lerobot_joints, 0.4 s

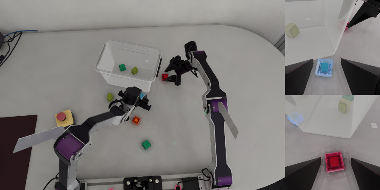R joints 3 152 129 -55 -39 -75, 531 -154 30, 9 64 -76, 99 -13 1, 56. L joints -38 120 63 16 -6 -3, 420 -11 49, 67 -38 -64, -52 -86 -3, 50. Camera 18 -15 923, 41 0 -91, -5 -100 -2
{"right_j1.pos": 2.5, "right_j2.pos": 152.0, "right_j3.pos": 128.6, "right_j4.pos": -55.5, "right_j5.pos": -39.2, "right_j6.pos": -75.0, "right_grip.pos": 63, "left_j1.pos": -38.0, "left_j2.pos": 120.3, "left_j3.pos": 63.4, "left_j4.pos": 16.3, "left_j5.pos": -5.5, "left_j6.pos": -3.0, "left_grip.pos": 56}

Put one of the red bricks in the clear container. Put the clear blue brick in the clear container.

{"right_j1.pos": 3.1, "right_j2.pos": 152.7, "right_j3.pos": 128.6, "right_j4.pos": -55.1, "right_j5.pos": -38.9, "right_j6.pos": -74.4, "right_grip.pos": 7, "left_j1.pos": -37.3, "left_j2.pos": 125.8, "left_j3.pos": 63.8, "left_j4.pos": 21.4, "left_j5.pos": -5.0, "left_j6.pos": -4.1, "left_grip.pos": 11}
